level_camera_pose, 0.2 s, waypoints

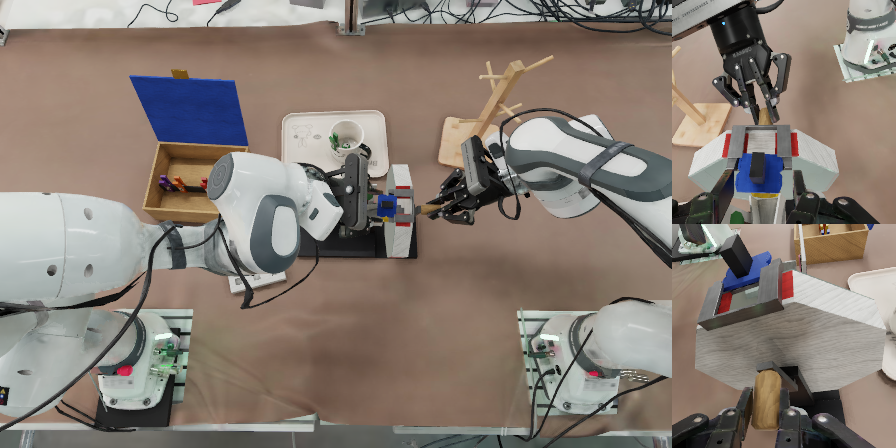R 209 841 322, -67 73 -12, 1 18 98, 23. L 70 755 294, 70 70 15, -2 22 -97, 49. Camera 1046, -1 95 32, 100 1 0
R552710331433573488501518598023 L518689324570570515498522403049

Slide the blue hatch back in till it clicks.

R552709330433573488502518598000 L523690326571569515498523403050
